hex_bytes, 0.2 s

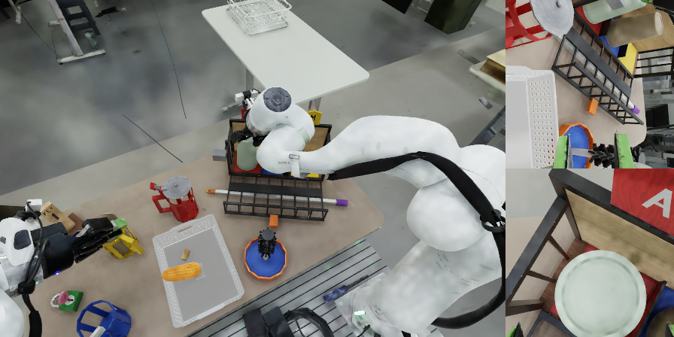R -14 738 690, -22 86 45, 90 0 44, 83. L -312 603 277, 52 54 66, 55 -80 22, 30. Camera 943, 0 80 60, 100 0 0

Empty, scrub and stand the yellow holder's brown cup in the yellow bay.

7A573671C84D8237787C08BE72D82F8EB713937A3B
